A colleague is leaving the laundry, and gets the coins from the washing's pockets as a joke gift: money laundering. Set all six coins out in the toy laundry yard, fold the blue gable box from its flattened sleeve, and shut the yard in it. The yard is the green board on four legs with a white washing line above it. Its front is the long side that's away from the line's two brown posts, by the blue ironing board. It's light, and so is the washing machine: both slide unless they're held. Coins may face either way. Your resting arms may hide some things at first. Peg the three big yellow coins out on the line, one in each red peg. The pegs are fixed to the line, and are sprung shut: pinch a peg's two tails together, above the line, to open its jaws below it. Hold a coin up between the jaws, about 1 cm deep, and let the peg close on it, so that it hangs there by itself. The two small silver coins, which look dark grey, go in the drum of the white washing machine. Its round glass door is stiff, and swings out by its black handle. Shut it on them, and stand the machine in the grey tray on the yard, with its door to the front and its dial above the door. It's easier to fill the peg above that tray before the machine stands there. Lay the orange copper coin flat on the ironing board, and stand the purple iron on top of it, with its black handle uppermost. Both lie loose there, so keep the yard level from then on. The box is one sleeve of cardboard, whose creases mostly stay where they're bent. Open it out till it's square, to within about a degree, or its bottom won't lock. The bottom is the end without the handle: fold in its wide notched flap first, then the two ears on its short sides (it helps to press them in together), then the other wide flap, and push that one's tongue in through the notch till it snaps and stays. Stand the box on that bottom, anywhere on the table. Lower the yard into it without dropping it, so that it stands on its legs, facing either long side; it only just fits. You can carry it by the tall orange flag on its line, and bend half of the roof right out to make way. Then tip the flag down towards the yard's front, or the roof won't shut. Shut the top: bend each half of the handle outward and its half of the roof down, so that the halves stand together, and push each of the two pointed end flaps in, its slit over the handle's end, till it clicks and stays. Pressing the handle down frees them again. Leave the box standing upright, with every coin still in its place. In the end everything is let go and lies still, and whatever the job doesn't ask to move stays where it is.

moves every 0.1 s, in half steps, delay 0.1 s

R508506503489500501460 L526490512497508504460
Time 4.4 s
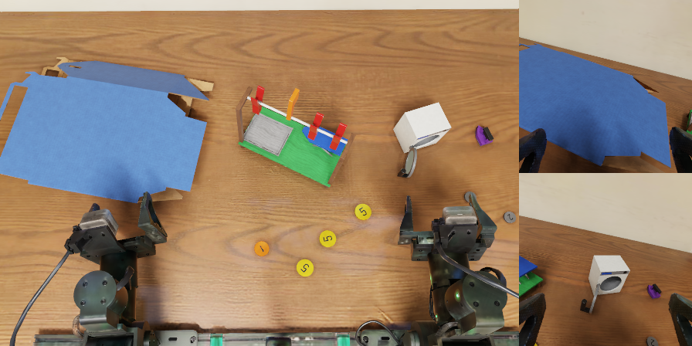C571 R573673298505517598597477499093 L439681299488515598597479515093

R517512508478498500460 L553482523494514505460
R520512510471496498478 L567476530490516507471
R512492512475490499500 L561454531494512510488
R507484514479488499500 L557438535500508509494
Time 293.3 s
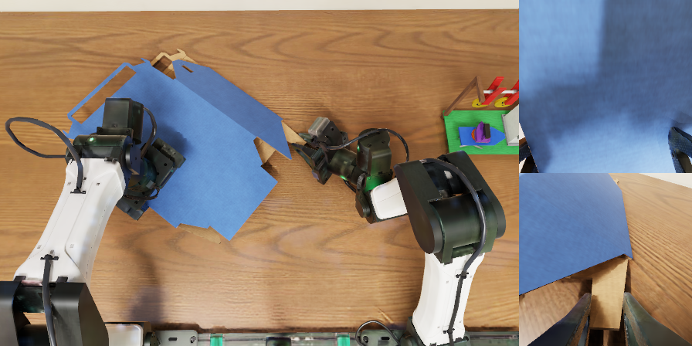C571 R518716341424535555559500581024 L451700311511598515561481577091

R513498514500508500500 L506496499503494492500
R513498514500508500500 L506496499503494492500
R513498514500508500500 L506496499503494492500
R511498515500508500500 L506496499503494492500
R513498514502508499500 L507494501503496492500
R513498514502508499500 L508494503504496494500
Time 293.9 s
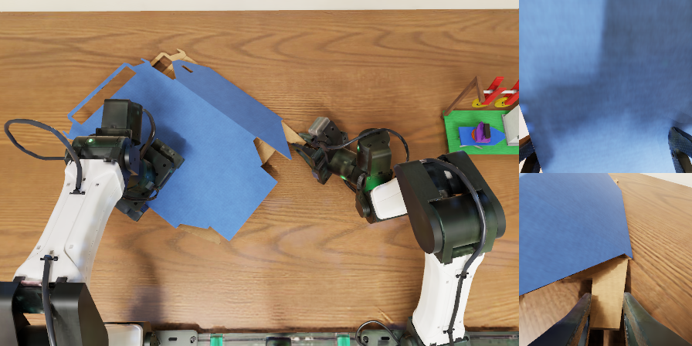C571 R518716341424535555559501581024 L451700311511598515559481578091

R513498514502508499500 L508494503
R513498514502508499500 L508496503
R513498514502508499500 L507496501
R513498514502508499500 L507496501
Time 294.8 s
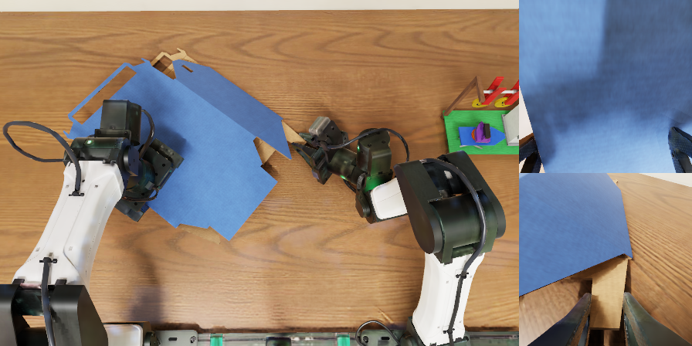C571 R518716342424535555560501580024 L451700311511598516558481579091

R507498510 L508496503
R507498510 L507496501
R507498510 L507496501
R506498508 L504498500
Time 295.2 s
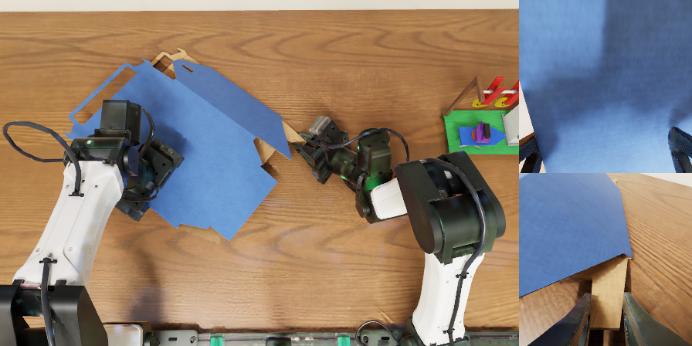C571 R519716342425535556560501580024 L451700311512598516557480579091

R503496507
R503496505
R502496504
R502496504502500499490 L499504498502502499490
R502496504 L496508497503504496490
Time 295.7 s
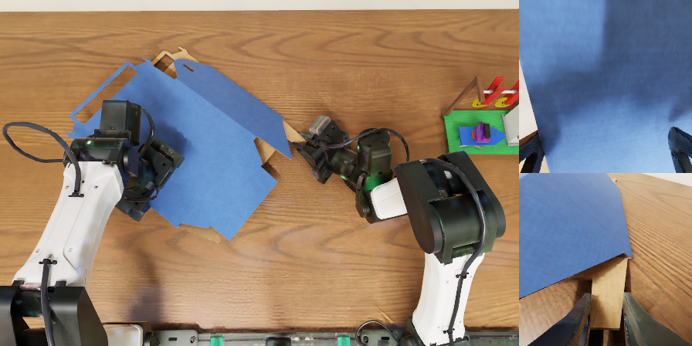C571 R519716342425535557561501579024 L451700311512598517557479579089

R502496504 L496510497506506495486
R502496504 L496510497506506495490
R501496502 L501506502505508496495
R499496503 L503502507503508496500
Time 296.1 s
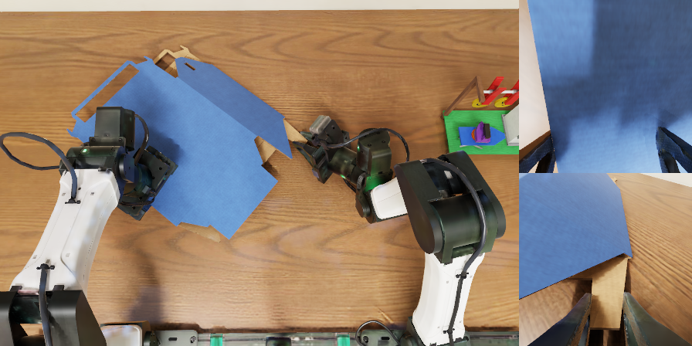C571 R519716342426536557561500579024 L450701311514597519556476579073

R499496503 L508496512501508497500
R499496503 L512490516500506500500
R501496502 L516482524
R501496502 L516476528
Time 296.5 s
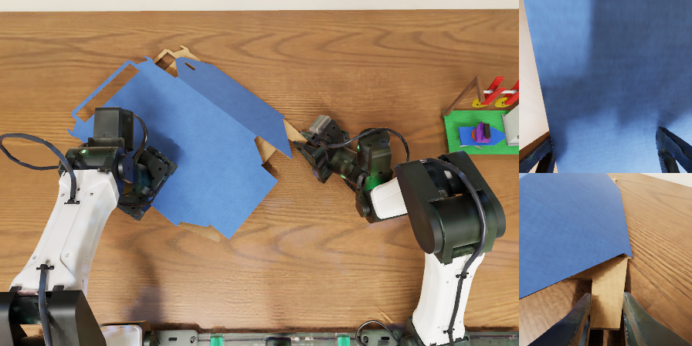C571 R519716343426536557561501579024 L450701311515597519557476579073

R501496502 L518472533
L522470536
R497496499 L524470537
R495496498 L524472537
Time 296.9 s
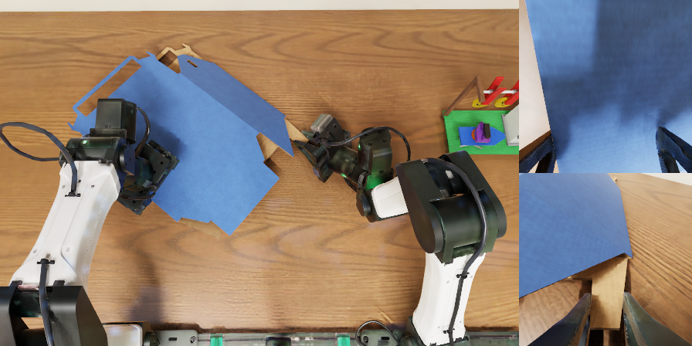C571 R520716343426536558562502578024 L451699313514597518558477578073

R496496497 L525472539
R497496499 L527472538
R496498497 L523478534
R494498496 L523478534
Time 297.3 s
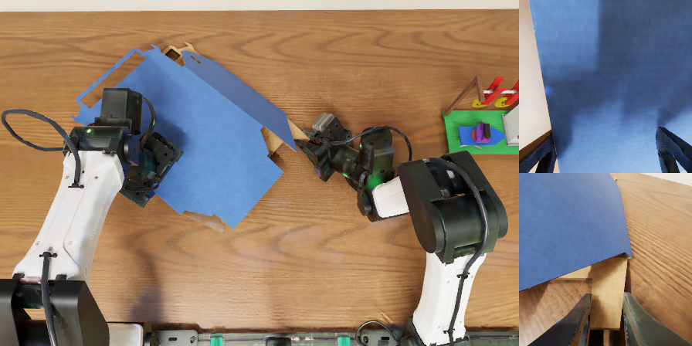C571 R521716344427536558563502578024 L453696315514597518558477578073

R494498496 L524480531
R494498496 L525480535
R493498494 L525480535
R493498494504496500490 L524482533
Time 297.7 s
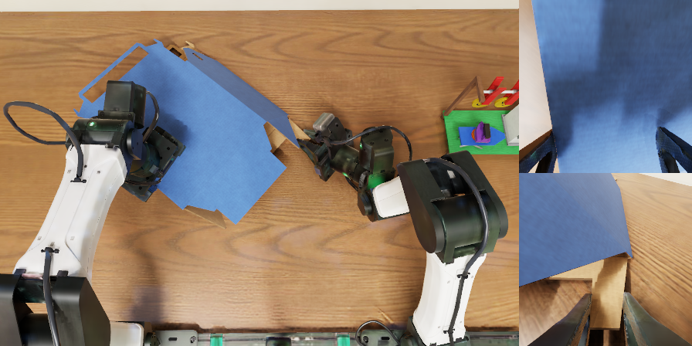C571 R521716344427536559563502577024 L454694317514597518558477578073

R490498494504496500490 L526482532
R490498494504494500490 L524484528
R489498492503494501490 L520488524
R489498492503494501490 L518490520
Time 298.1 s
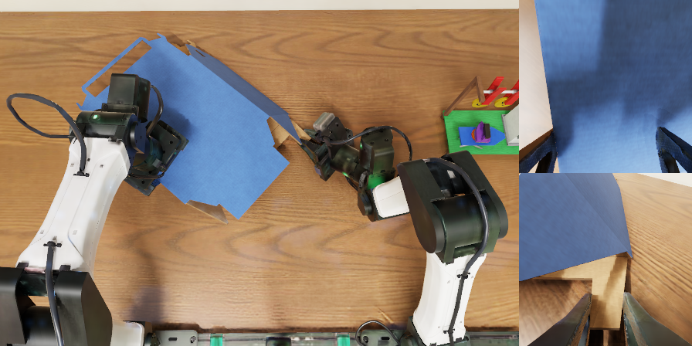C571 R521716344428536559564501577024 L455693320514597519558477578073

R489498492503494501490 L518492518
R489498492503494501490 L518492518
R489498492503494501490 L518492518
R489498492503494501490 L518492518
R489498492503494501490 L518492518
R489498492503494501490 L516494515
R489498490503494501490 L511496508
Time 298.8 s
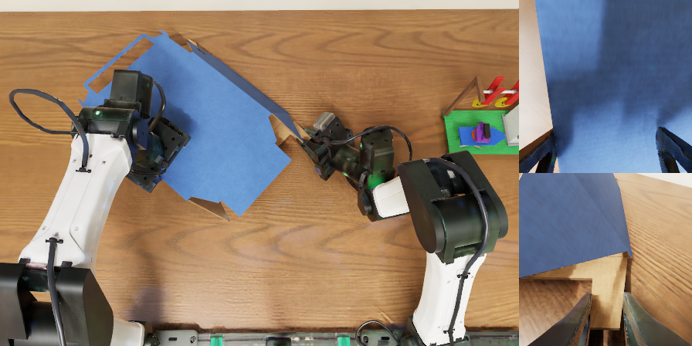C571 R521716344428536560564501577024 L457692321514597519558476578073

R490500489500494500490 L506498504
R490500489500494500490 L505498502
R490500489500494500490 L505498502
R490500489500494500490 L505498502
R490500489500494500490 L505500502
R490500489500494500490 L505500502
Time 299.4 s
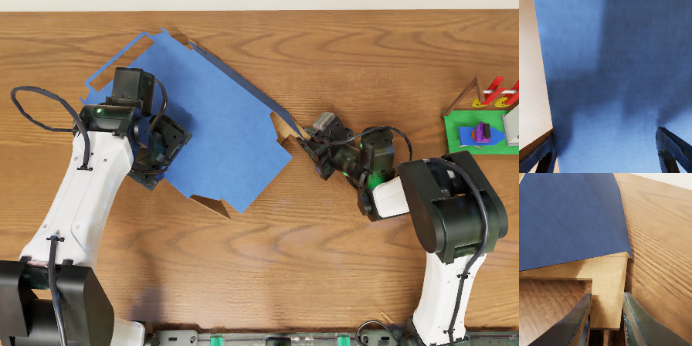C571 R521716344428536560564500577024 L457692322514597520558476578073

R490500489500494500490 L504500500
R490500489501494502490 L505500502
R490500489499494503490 L505498502
R491500491 L503498501
R491500491
R491500491
R491500491
R491500491
R491500491
R491500491
R492500493
R492500493
R492500493
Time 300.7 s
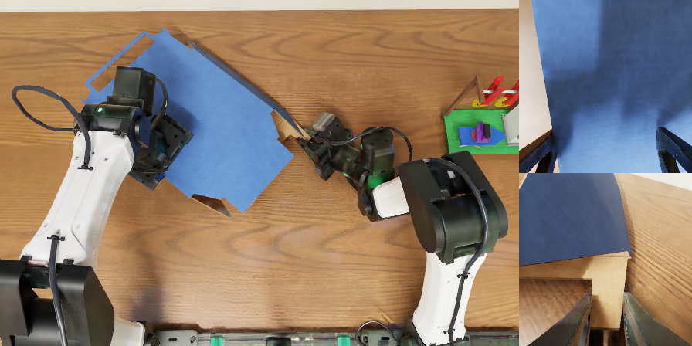C571 R521716344428535560564499577024 L458692322515597519558476578073

R492502493
R492502493
R492502493 L506496508
R493502494 L512492516
R493502494 L517490523
R495502494 L520490524
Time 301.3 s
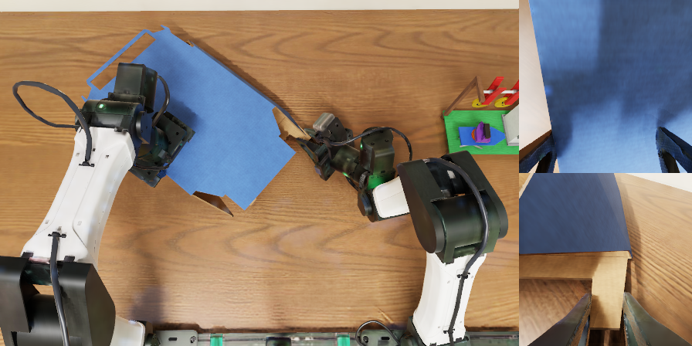C571 R521715344428535560563499577024 L459691323516597519559475577073

R495502494 L518492525
R493502494 L517494523
R495504494 L510498515
R495504494 L509500514
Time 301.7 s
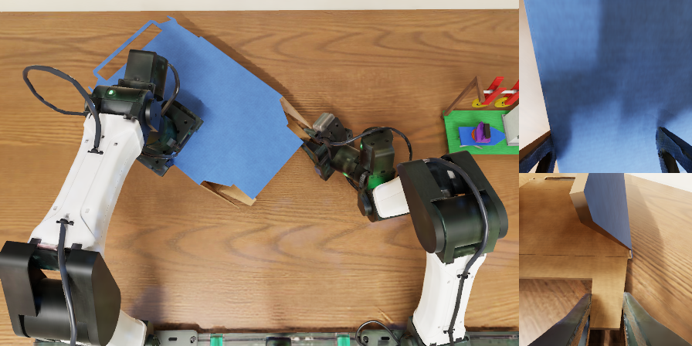C571 R521715344428535559563499578024 L463689327517597520559474577073

R495504494 L506500513
R496504495 L510500515
R496504495 L504502509
R498504496 L504502509
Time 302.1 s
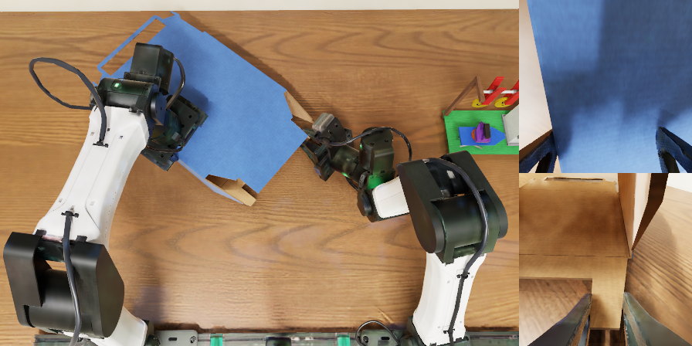C571 R520715344427535559563499578024 L465688330517597520559474577073

R498504496 L503504512
R499504498 L507504514
R499504498 L502504510
R499504498 L498504505
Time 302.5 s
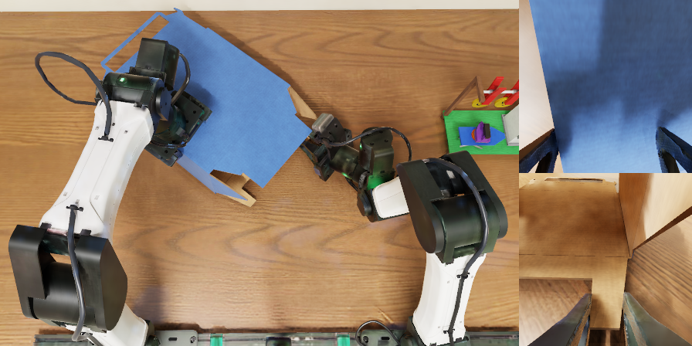C571 R520715344427535559562499578024 L466688332517597520559474577073

R499504498 L494504501
R499504498 L494504501
R499504498 L496504500
R499504498 L494504501
R499504498 L494504501
R499504498 L494504501
R499504498 L496504500
R499504498 L494504501
R499504498 L496504500
R499504498 L496504500
L496504500
L494504501
L496504500
L496504502
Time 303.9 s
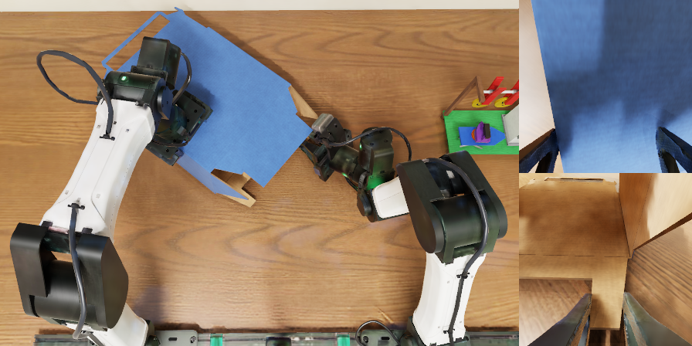C571 R520715343427535558562500578024 L466688332517597519558474577073

L494504501
L494504501
L494504501
L494504501
L494504501
L494504501
L494504501
L496504502
L496502502
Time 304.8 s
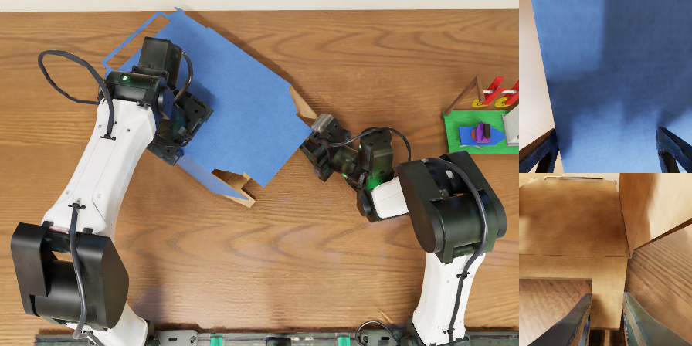C571 R520716343426535558562500578024 L467688332516597519558475577073

hold
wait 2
L495506498
L493512494
L494520492
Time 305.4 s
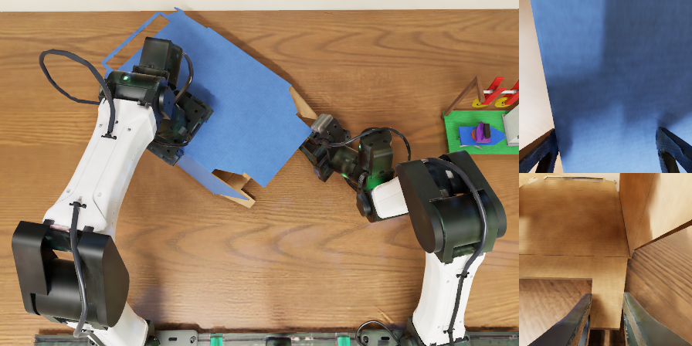C571 R520716343426535558562500579024 L466689332516597519558475577073

L492526488
L491530480
L491530476
L489532472495500503500
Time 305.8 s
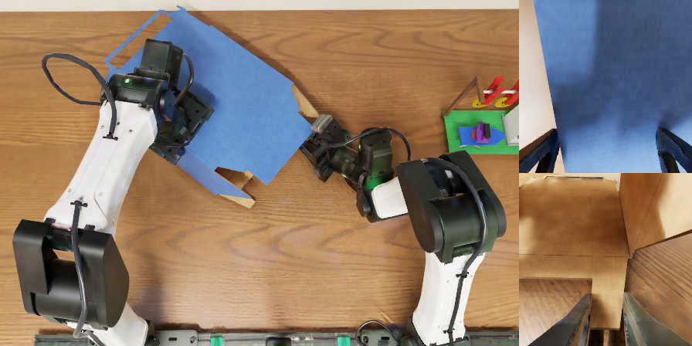C571 R520716343426535558562500579024 L467690333517596522558473577073

L489536472493500503500
R503496501 L489536472493500503500
R503496501 L487534473491500504500
R503496501 L486532471489500505500
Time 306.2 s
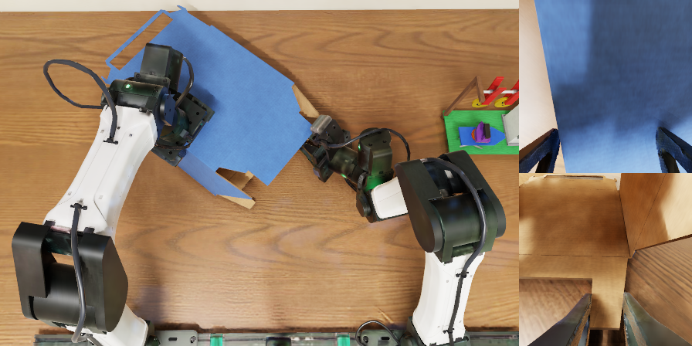C571 R520716343427535558562499579024 L467691333518596524558471576073

R503496501 L486530471489500505500
R503496501 L486530471489500505500
R503496501 L486530471489500505500
R503496501 L486532471489500505500
R503496501 L486532471489500505500
R501496502 L485530474489500505500
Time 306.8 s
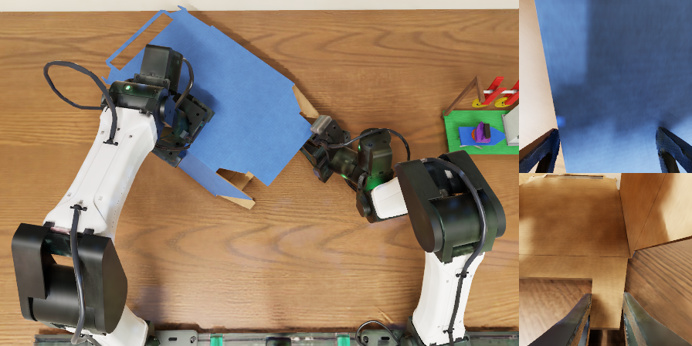C571 R520716343427535558562499579024 L467691333518595524558470576073

R501496502 L485530474489500505500
R501496502 L487530473489500505500
R501496502 L487528473489500505500
R501496502 L487530473489500505500
R501496502 L487530473489500505500
R501496502 L485528474489500505500
R501496502 L485530474489500505500
R501496502 L487530473489500505500
R501496502 L487530473489500505500
R502496504 L487528473489500505500
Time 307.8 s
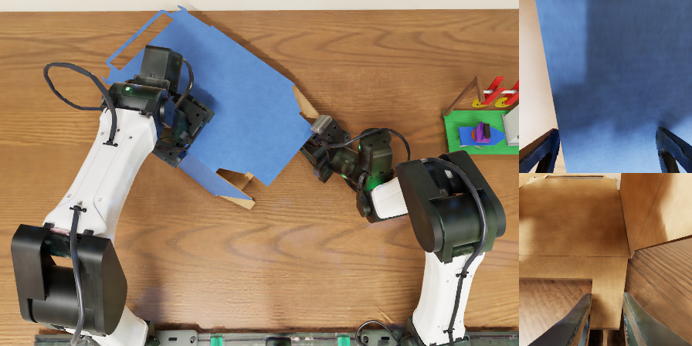C571 R520716343426535558562500579024 L467691333518595524558470576073

R502496504 L487528473489500505500
R502496504 L486528476488500503500
R502496504 L486528476489498505500
R502496504 L488528475489500505500
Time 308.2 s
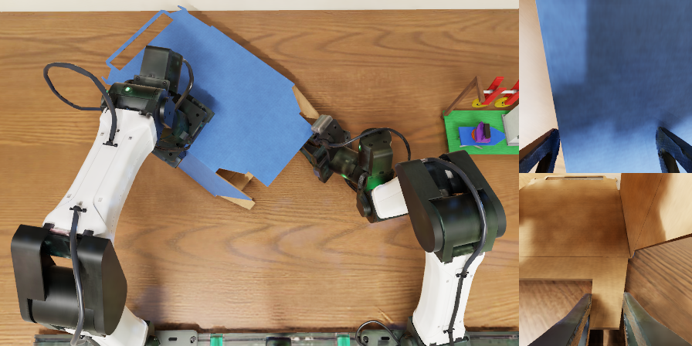C571 R520716343426535557562501579024 L467691333518595524558470576073

R502498504 L488528475488500503500
R502498504 L486528476489500505500
R502498504 L488528475489500505500
R502498504503500496515 L488528475488500503500
R502498504503500496515 L488528475488500503500
R503498505506502495510 L488528475489500505500
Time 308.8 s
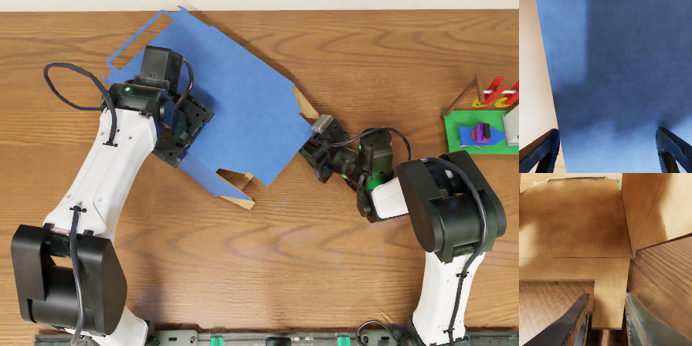C571 R519716342424535556561505579032 L467691333518595524558470576073

R509498514511506490500 L490528474489500505500
R509500514512504488500 L488528475488500503500
R509500514514504487500 L488528475488500503500
R525494501514504487500 L486528471489500505500
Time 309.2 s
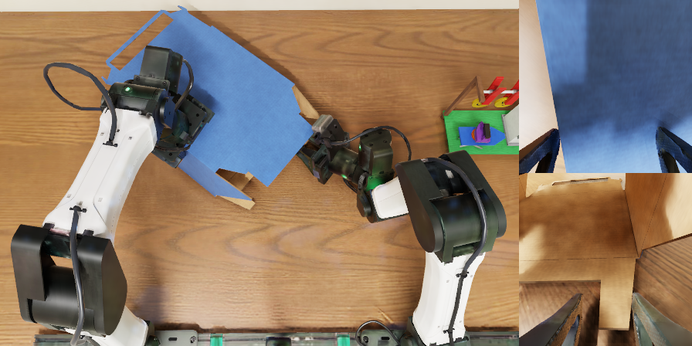C571 R519716341423534554560508579038 L467691333518595524558470576073

R539488488514504487500 L485528467489500505500
R526468470514506487500 L481528465488500503500
R510454464515512484500 L478528462488500503500
R504462480515514484500 L480528463486500504500
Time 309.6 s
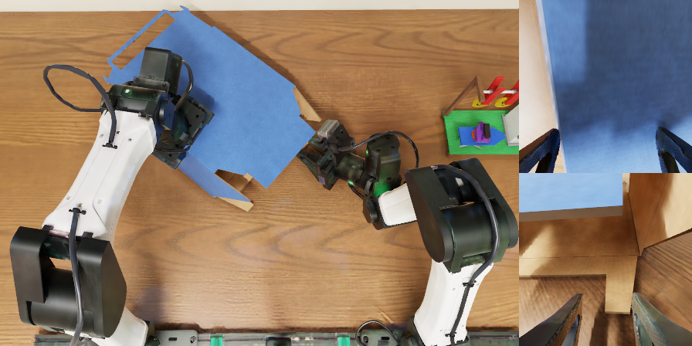C571 R521712336423534554560510580038 L467691332518595525558469575073

R493462486512518483500 L478526464489500505500
R491466486509524482500 L478526462489500505500
R497470495511524481500 L478526462486500504500
R496462506514528482500 L479526466486500504500
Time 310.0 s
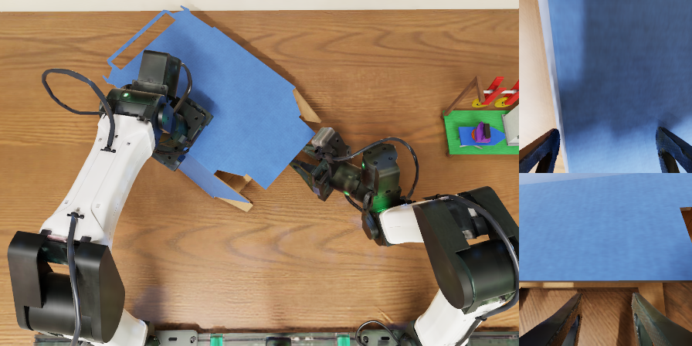C571 R515703328422533553559510580038 L467691332518595526558469575073

R494462510511532481500 L480526467486502504500
R498450510513528481500 L480526467486502504500
R509438520516528483500 L480526467486500504500
R521434530518524482500 L480526467487500506500
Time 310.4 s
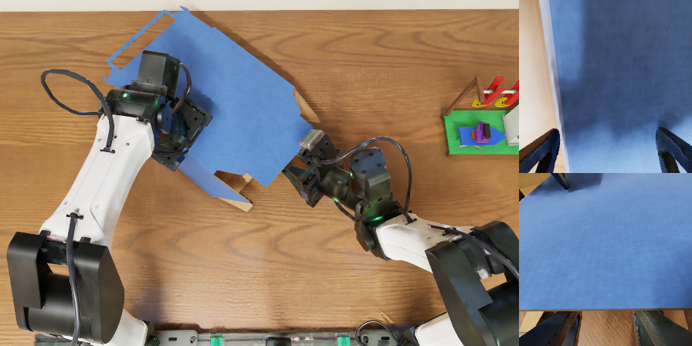C571 R511695324425535555562512577038 L467691331518595525558469575073

R521432534518522482500 L480526467487500506500
R512422543521518483500 L480526467487500506500
R502412552524516484500 L480526467487500506500
R492414559523516483500 L480526467487500506500
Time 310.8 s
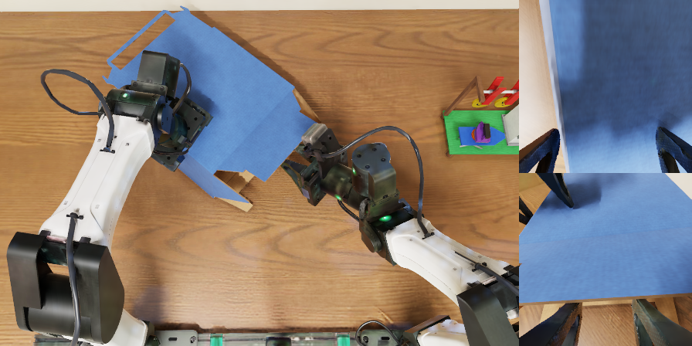C571 R511687323427539556565513575038 L467691331518595525558469575073

R487418561520516482500 L480526467487500506500
R481426567519516480500 L480526467486500504500
R478430570521516479500 L480526467487500506500
R473442575522516481500 L482526471489500505500
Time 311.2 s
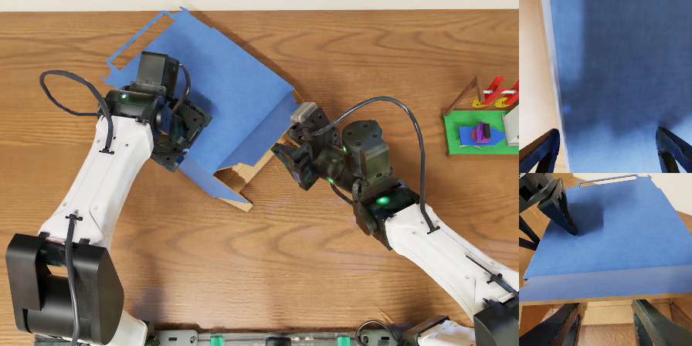C571 R506677327427541555565513575038 L466691331518595525558469575073

R471462578519516480500 L484526472489500505500
R473484575517516481500 L485526474487500506500
R475490574517516481500 L486526476489502505500
R491496560517516481500 L487526477489502505500
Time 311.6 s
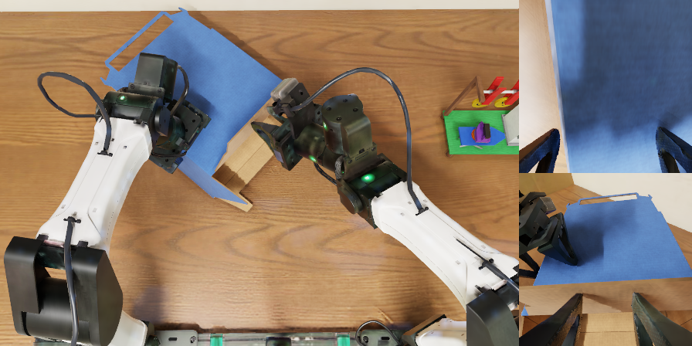C571 R498670334428541555564511576038 L466691330518595525558469576073

R503498549517516481500 L486526476489502505500
R534502526517520481500 L491528476488502503500
R561506511516524482500 L491528476488502503500
R571508506515524480500 L491526476488502503500
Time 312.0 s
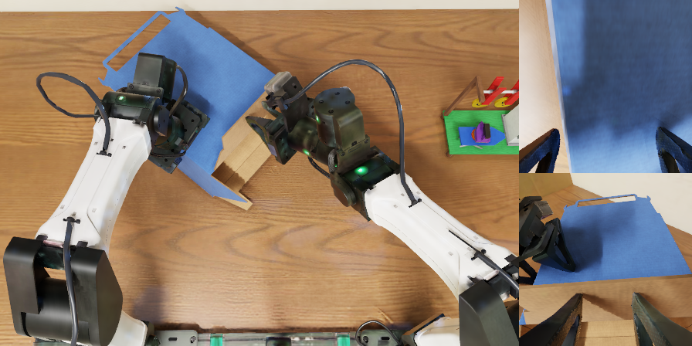C571 R497670335428542556565512575038 L465691330518595526557469576073

R584514500515526480500 L491526476488502503500
R593524500515528480500 L491528476488502503500
R589532502514528478500 L491528476488502503500
R586540508514528478500 L491528476488502503500
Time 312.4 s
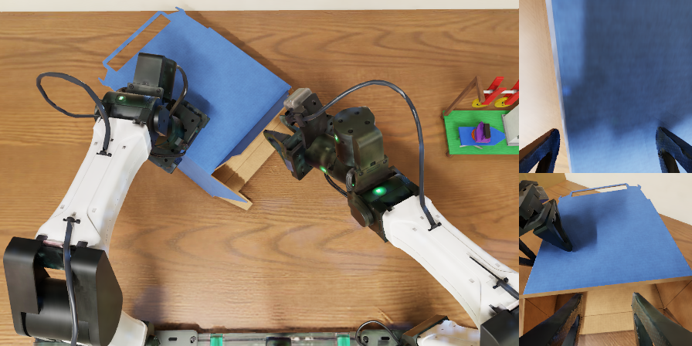C571 R506673329431543559569512572038 L465691330518595526558469576073

R587550512514530478500 L491526476488502503500
R584554513514530478500 L491528476488502503500
R584562513511532477500 L491528476488502503500
R586564513511532477500 L491528476486502504500
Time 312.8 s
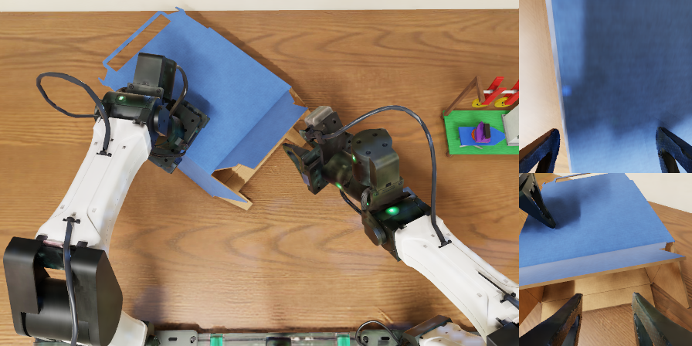C571 R514680326436544563574512566038 L465691330518595526558469576073

R582560514511530477500 L491528476488502503500
R575568518509530476500 L491526476488502503500
R568576523509530476500 L491528476488502503500
R560572525505528473500 L491528476488502503500
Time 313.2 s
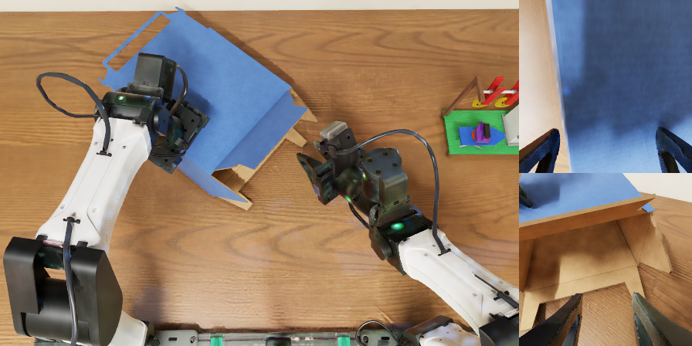C571 R521688325441543568579511561038 L465691330518595526558469576073

R554582525502528472500 L491526476488502503500
R546570531505526473500 L491526476488502503500
R543574530503526474500 L491526476488502503500
R542560522503522474500 L491526476488502503500
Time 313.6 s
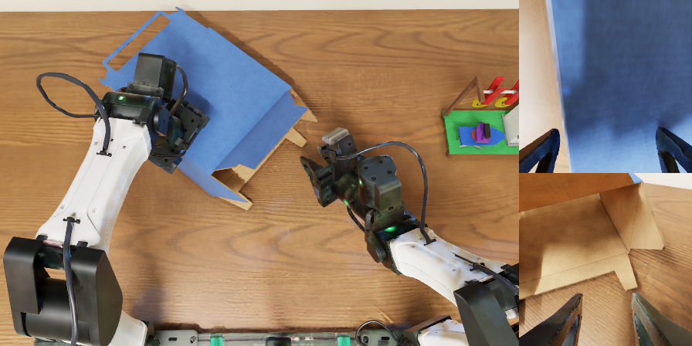C571 R523697326446545571582511556038 L465691330518595526558469576073

R540550523505522473500 L491528476488502503500
R538542524508520474500 L491526476488502503500
R537544522508520474500 L491526476488502503500
R534542519505518473500 L491526476488502503500
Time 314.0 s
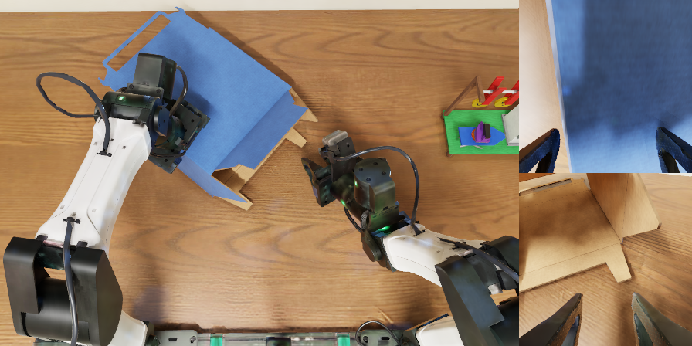C571 R524703328449546573585511552038 L465691330518595526558469576073

R533542518505516473500 L491526476488502503500
R531536519506516475500 L491528476488502503500
R529534519508516474500 L491528476488502503500
R529534519508514474500 L491528476488502503500
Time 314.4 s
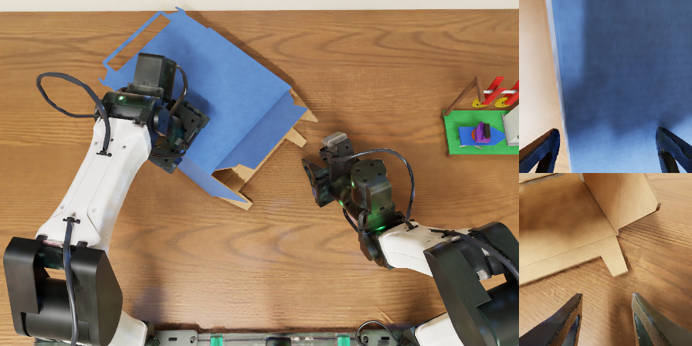C571 R525707328451548573586512550038 L465691330518595526558469576073

R528528518509514476500 L491526476488502503500
R530522517509514476500 L491526476488502503500
R529516515509512476500 L491526476488502503500
R529516515509512476500 L491526476488502503500
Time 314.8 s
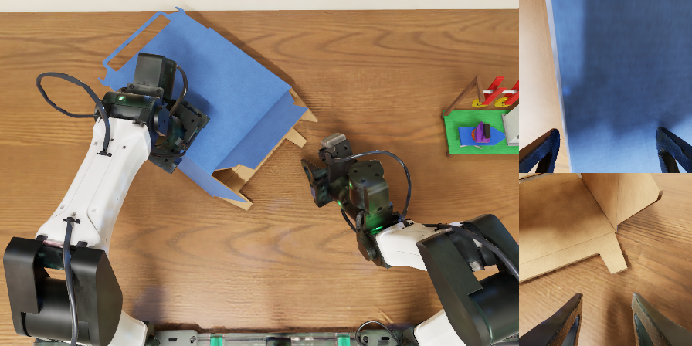C571 R525708329452548573586512549038 L465691330518595526558469576073

R529516515509512476500 L491526476488502503500
R529516515509512476500 L491528476488502503500
R529516515509512476500 L491528476488502503500
R529516515509512476500 L491526476488502503500
R527514514509510476500 L491526476488502503500
R524508513509510478500 L491528476488502503500
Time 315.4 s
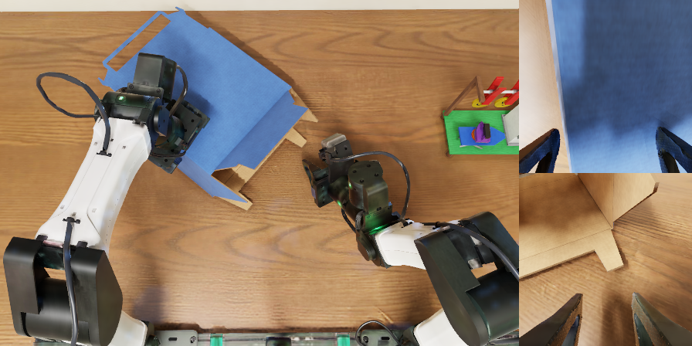C571 R526710329454549574587510548038 L465691330518595526558469576073

R519502511508508483500 L491528476488502503500
R516502510507506486500 L491526476488502503500
R516500510506506488500 L491528476488502503500
R515500508506506488500 L491528476488502503500
